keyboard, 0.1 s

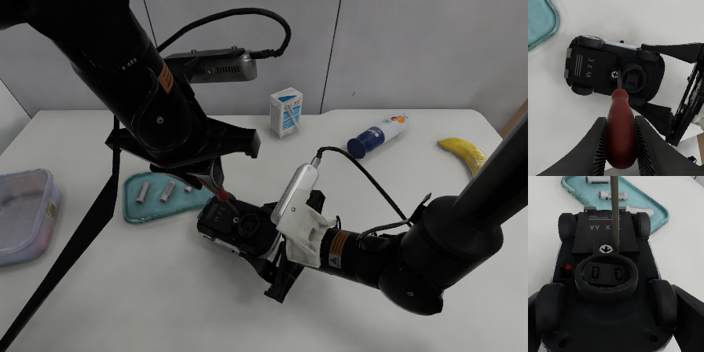R -3 396 232, -73 48 49, 43 -23 87, 80. L -67 261 228, 24 96 15, 95 -20 -23, 19. Camera 465, 0 75 66, 100 -1 0

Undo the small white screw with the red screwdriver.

R> x41 L> d1 r1 k2 q10 l2 x13
